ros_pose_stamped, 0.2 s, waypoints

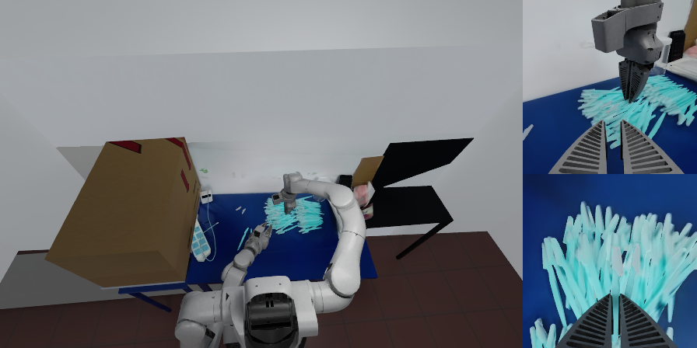R 555 -173 31, 0 0 -100, 99 14 0, 8. L 441 -48 104, 75 -43 -50, -50 -87 0, 20. Camera -129 22 1303, 61 -4 -79, -8 -100 -1
right_pose: {position: {x: 0.5548, y: -0.1730, z: 0.0310}, orientation: {x: -0.658, y: -0.753, z: -0.001, w: 0.001}}
right_gripper: {position: 0.0084}
left_pose: {position: {x: 0.4409, y: -0.0478, z: 0.1039}, orientation: {x: 0.835, y: -0.224, z: 0.485, w: 0.129}}
left_gripper: {position: 0.0204}

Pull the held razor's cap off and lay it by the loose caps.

right_pose: {position: {x: 0.5546, y: -0.1738, z: 0.0361}, orientation: {x: -0.658, y: -0.753, z: -0.001, w: 0.001}}
right_gripper: {position: 0.0031}
left_pose: {position: {x: 0.4409, y: -0.0475, z: 0.1039}, orientation: {x: 0.835, y: -0.224, z: 0.485, w: 0.129}}
left_gripper: {position: 0.0224}
